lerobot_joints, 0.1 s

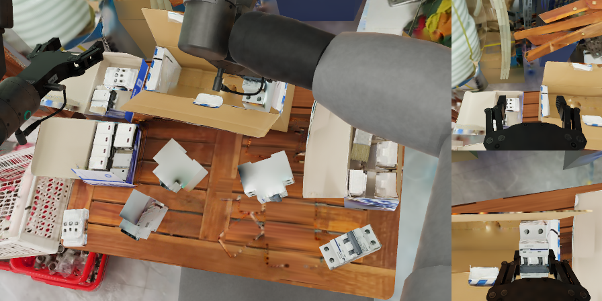R joints 67 15 -90 -75 143 14 -75, 474 -39 138, 22 -5 -97, -21 -98 0, 37. L joints 7 16 0 -125 -19 61 3, 474 225 276, 82 -10 -56, -14 -99 -3, 72. Camera 126 -187 839, 28 26 -92, 6 -97 -25
{"right_j1.pos": 67.0, "right_j2.pos": 15.0, "right_j3.pos": -90.0, "right_j4.pos": -74.8, "right_j5.pos": 142.7, "right_j6.pos": 13.7, "right_j7.pos": -75.3, "right_grip.pos": 51, "left_j1.pos": 6.6, "left_j2.pos": 15.8, "left_j3.pos": -0.4, "left_j4.pos": -125.5, "left_j5.pos": -18.7, "left_j6.pos": 61.2, "left_j7.pos": 2.9, "left_grip.pos": 100}

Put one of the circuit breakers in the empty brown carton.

{"right_j1.pos": 64.7, "right_j2.pos": 14.5, "right_j3.pos": -87.2, "right_j4.pos": -73.3, "right_j5.pos": 140.9, "right_j6.pos": 15.7, "right_j7.pos": -75.7, "right_grip.pos": 31, "left_j1.pos": 6.6, "left_j2.pos": 15.8, "left_j3.pos": -0.4, "left_j4.pos": -125.5, "left_j5.pos": -18.7, "left_j6.pos": 61.2, "left_j7.pos": 2.9, "left_grip.pos": 100}
